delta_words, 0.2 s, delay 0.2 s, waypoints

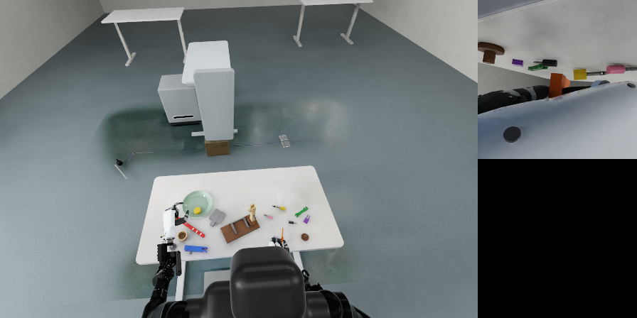R 217 1177 402, 41 50 76, -90 11 42, 10, tips -26 121 183, -32 158 204, -38 125 157, -59 130 148, -79 136 140. L -313 1001 515, 66 15 74, -55 -58 60, 43, tips 9 109 197, 11 186 203, 23 127 151, 45 133 146, 66 138 140. Camera 1238, -2 76 65, 100 2 0

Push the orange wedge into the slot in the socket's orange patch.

R left 40 ccw 16 close 10t500500500i500500500 L up 1 tipaway 0 close 1t500499500i500501500
